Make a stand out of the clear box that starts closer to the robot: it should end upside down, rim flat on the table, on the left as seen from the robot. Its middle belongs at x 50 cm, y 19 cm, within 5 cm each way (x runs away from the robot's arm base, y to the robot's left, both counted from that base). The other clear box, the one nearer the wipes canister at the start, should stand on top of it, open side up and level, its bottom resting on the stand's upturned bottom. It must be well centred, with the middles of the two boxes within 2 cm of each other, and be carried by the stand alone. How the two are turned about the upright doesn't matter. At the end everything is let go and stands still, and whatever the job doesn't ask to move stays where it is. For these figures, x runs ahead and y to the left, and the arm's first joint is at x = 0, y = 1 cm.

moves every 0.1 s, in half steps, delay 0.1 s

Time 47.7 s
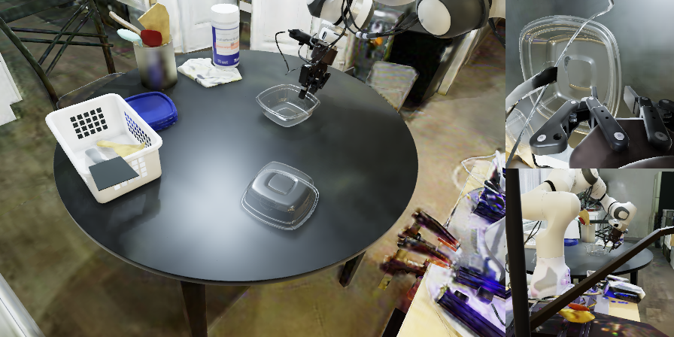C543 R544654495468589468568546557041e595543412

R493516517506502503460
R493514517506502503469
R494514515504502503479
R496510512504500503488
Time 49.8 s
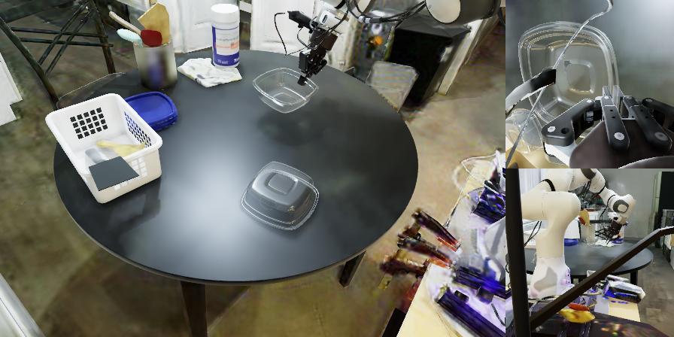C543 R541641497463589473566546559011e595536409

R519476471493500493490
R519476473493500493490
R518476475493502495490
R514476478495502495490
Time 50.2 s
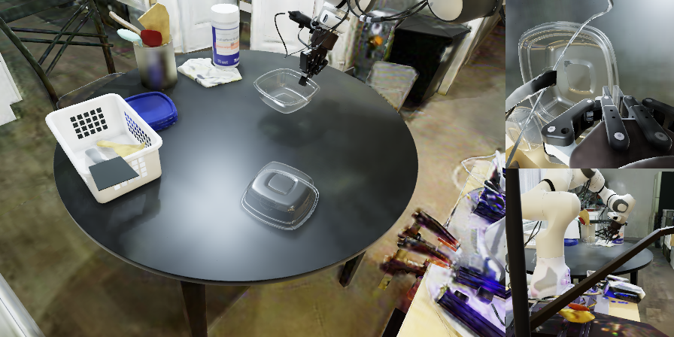C543 R542640495465589471567545559011e596535408

R509482483
R504490488
R501498494
R500504500
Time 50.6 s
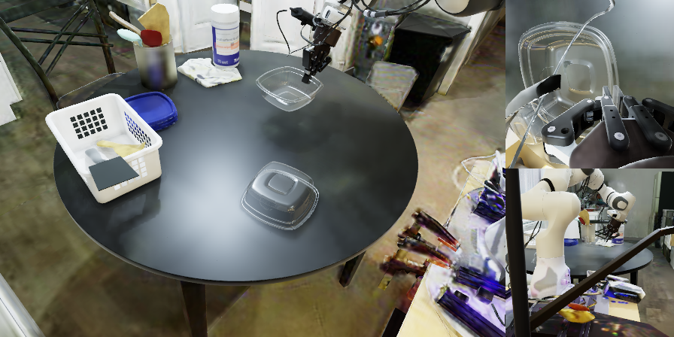C543 R543637493466589470568545557011e596532406

R500506502
R499504504
R499504506
R499502506
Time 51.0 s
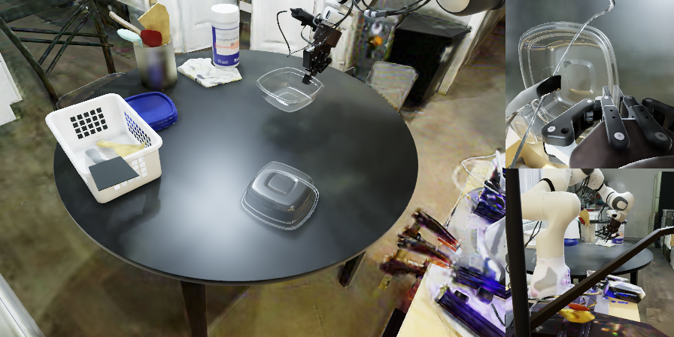C543 R543637493466589470568545557011e596532406

R499502506
R499502506
R499502506
R497502506
R497502506
R497502506
R497502506
R497502506
R497502506
R499504506
R499504504
R499504504
hold
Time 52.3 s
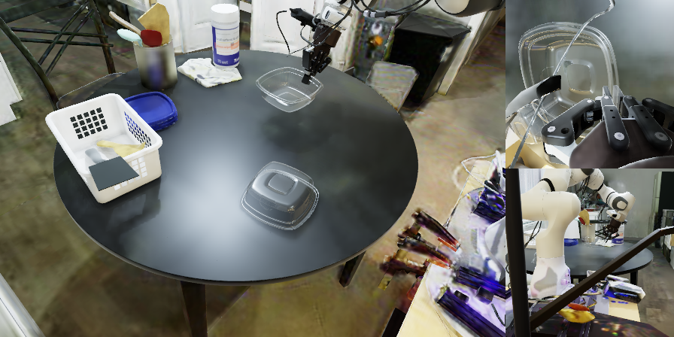C543 R543638493466589470568545558011e596532406

hold
hold
hold
hold
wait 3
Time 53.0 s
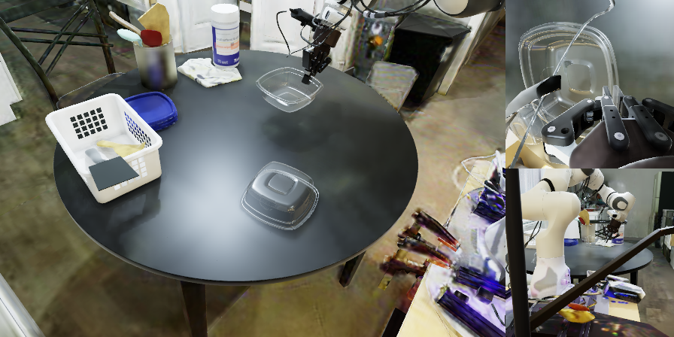C543 R543638494466589470568545558011e595532406

R494494473
R490490448500498502490
R482482398500496502490
R476474357500494502490
R474468316500488502490
R479462288500484502490
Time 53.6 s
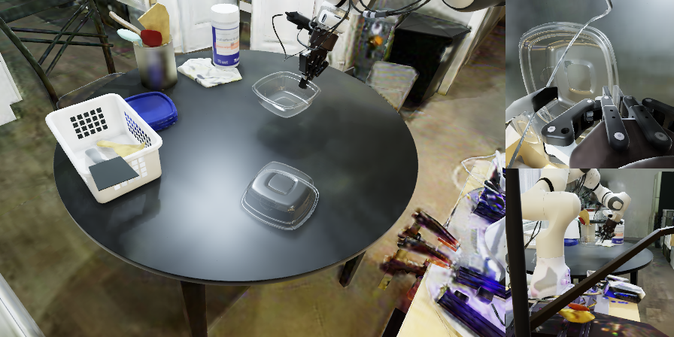C543 R538637481467589469567545559011e594526399

R487464275500478500490
R492468270500474502490
R496472269500472502490
R498478271500468502490
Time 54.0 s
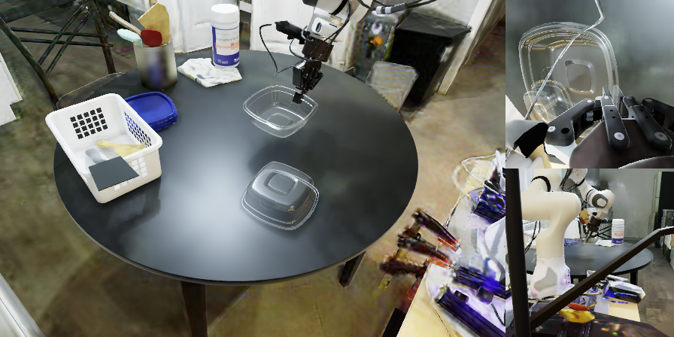C543 R531634452472589465560545566011e596513384

R502484286502468502490
R503490302502468502490
R508498331502474502490
R513504356502478502490
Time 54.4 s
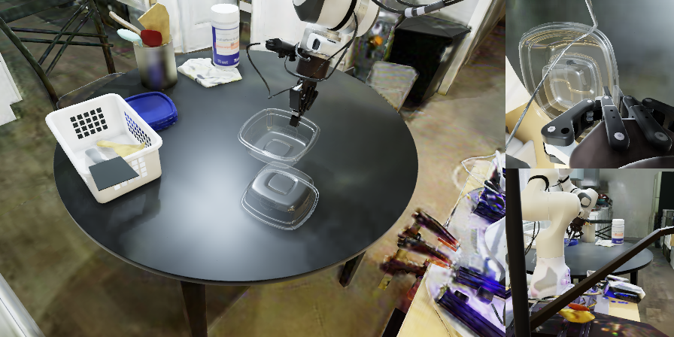C543 R527633424477589461550545574011e600505374

R517514391502486502490
R519522418502490502490
R521524445502494502490
R518524460
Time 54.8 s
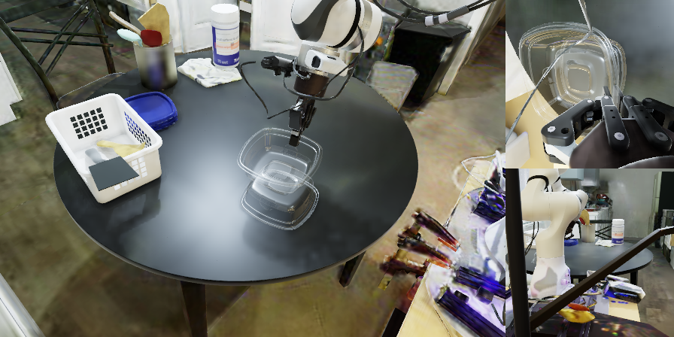C543 R526637412480590461546544577011e602503370

R515516470
R512512478
R509508479
R509506481
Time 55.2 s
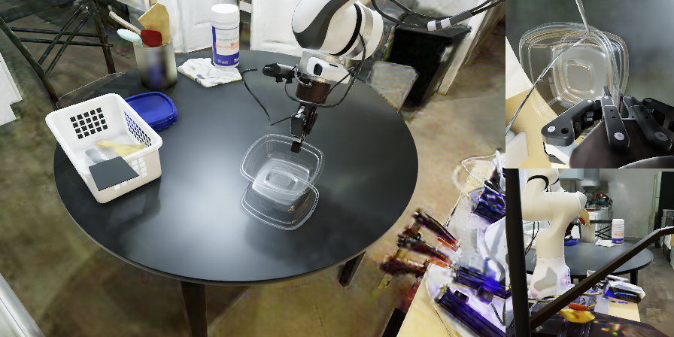C543 R527638411480590461546544577011e602503369

R509506481
R509506481
R509506481
R509506483
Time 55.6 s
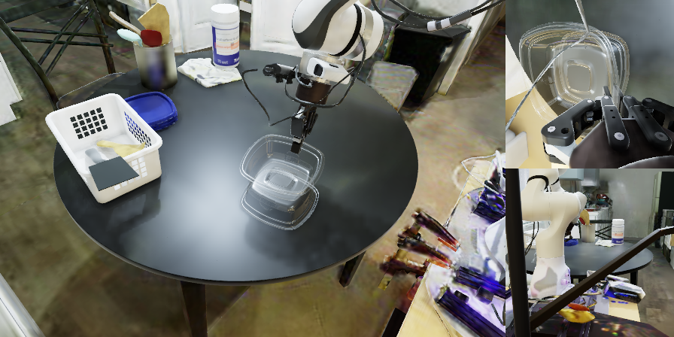C543 R527639411479589460545545577011e602503369

R508504485
R508502489
R507502493
R505500497
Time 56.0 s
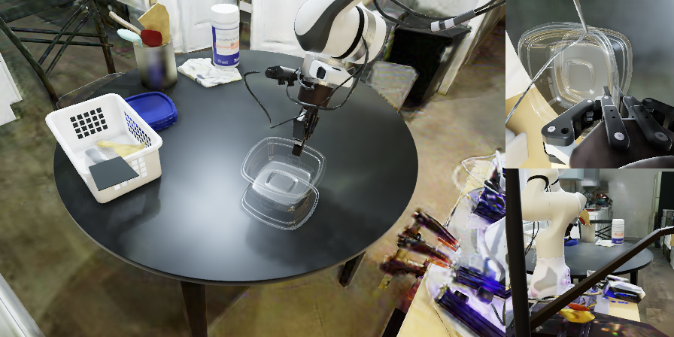C543 R528639409479589461545545577011e602502369

hold
hold
hold
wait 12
R499502504500500500528
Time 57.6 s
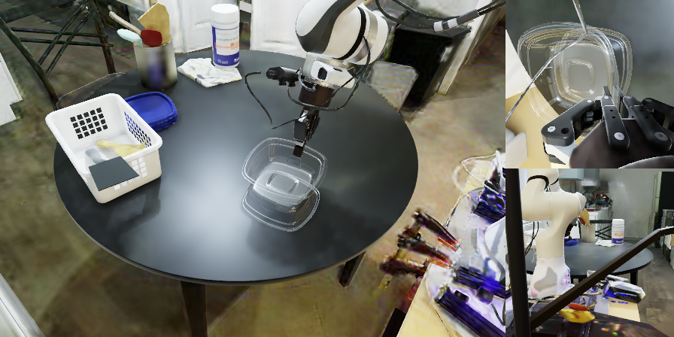C543 R528639408479589461545545578011e603502369

R499502504500500500528
R499502504500500500528
R499500504500500500526
R503488509500500500516
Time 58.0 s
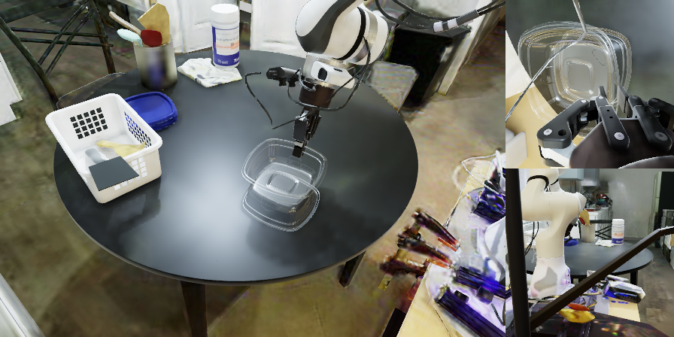C543 R529639409479590461544545578033e603502369

R504476511500500500506
R509446522500500500523
R513416530498502502523
R513398530496502501540
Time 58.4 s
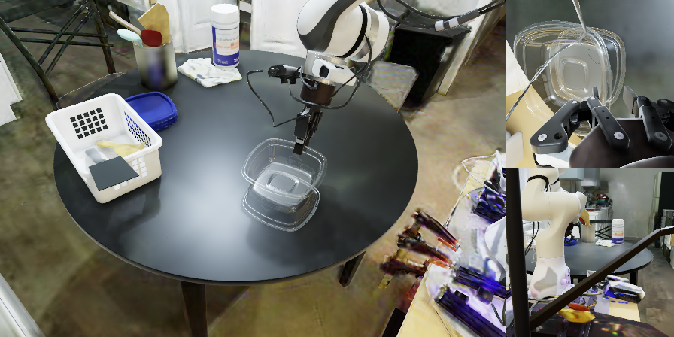C543 R530637413480591463544542580051e605501369

R516390525494504501536
R514406514492504501527
R511426506492504501517
R509450497492502499508
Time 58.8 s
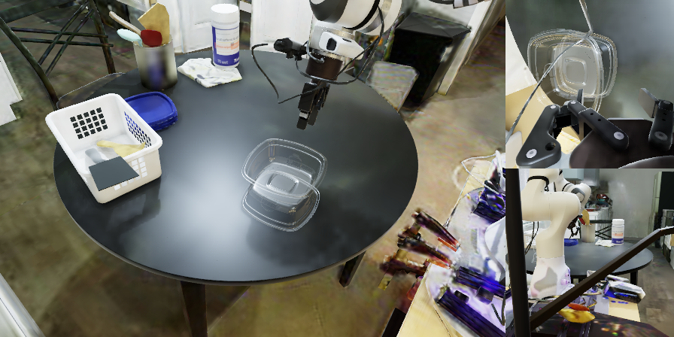C543 R532624418478590463543543579088e611498369

R505466493492502497500
R504476490492502497500
R502480490492502497500
R501482492494502499500
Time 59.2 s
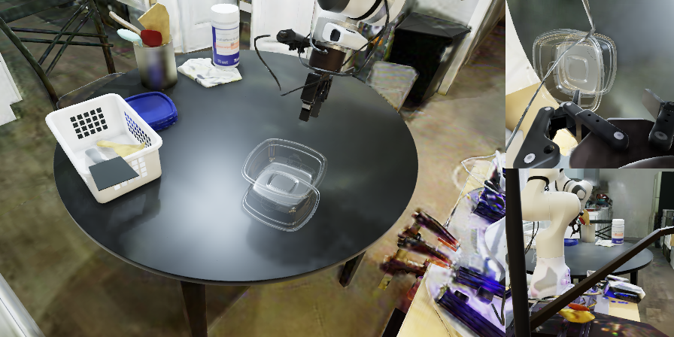C543 R533622418479590463543543579087e613497368

R501482492494502499500
R499482492494502499500
R499482492494502499500
R499482494494502499500
R501486496
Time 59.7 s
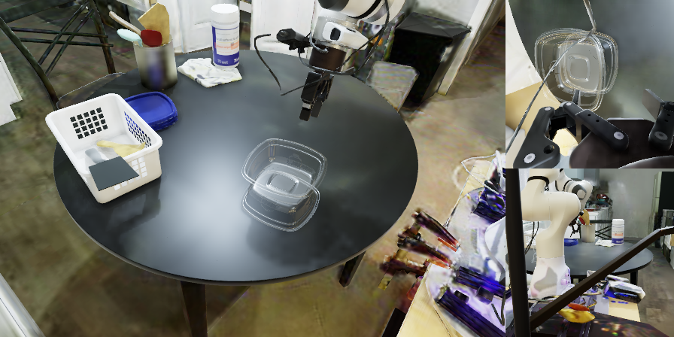C543 R533621418479590461544544578087e614496368

R501492496
hold
hold
hold
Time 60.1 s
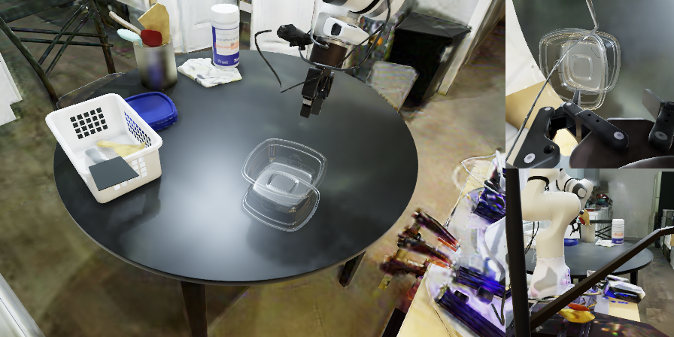C543 R533620417479589460544545578087e614496368

hold
hold
hold
hold
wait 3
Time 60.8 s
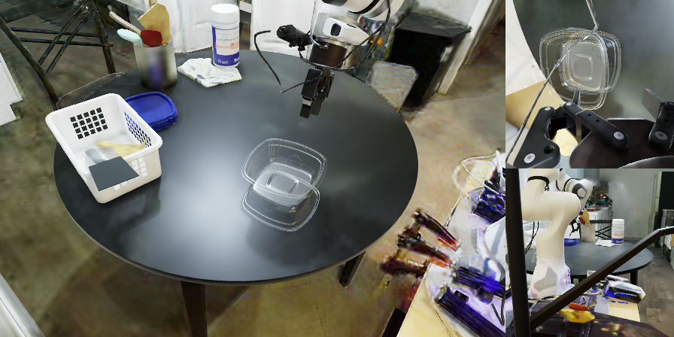C543 R533620417479589460544545578087e614496368

hold
hold
hold
hold
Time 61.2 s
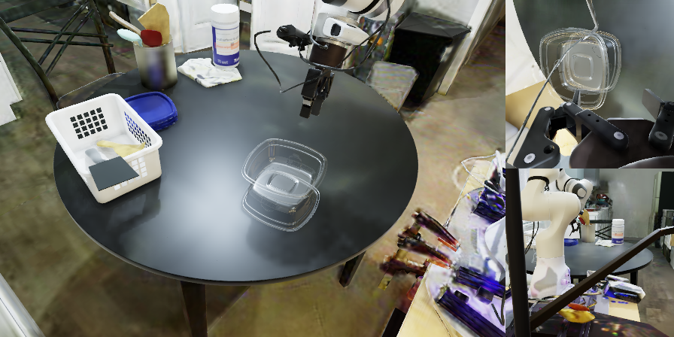C543 R533620417479589460544545578087e614496368

hold
hold
hold
hold
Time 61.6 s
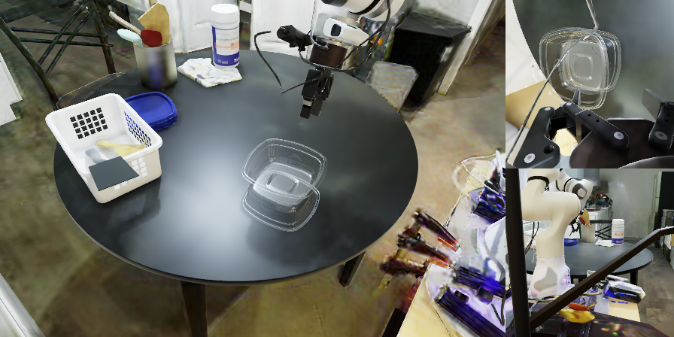C543 R533620417479589460544545578087e614496368

hold
hold
hold
hold
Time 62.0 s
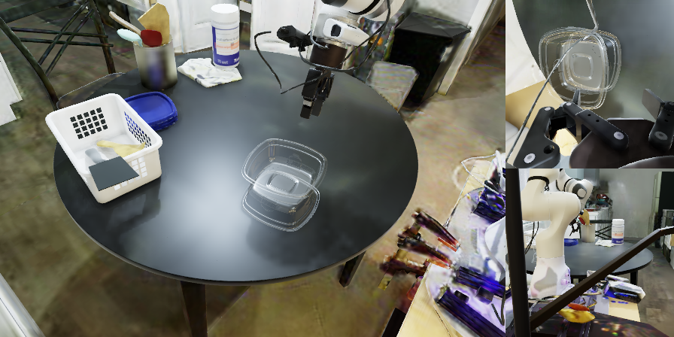C543 R533620417479589460544545578087e614496368

done
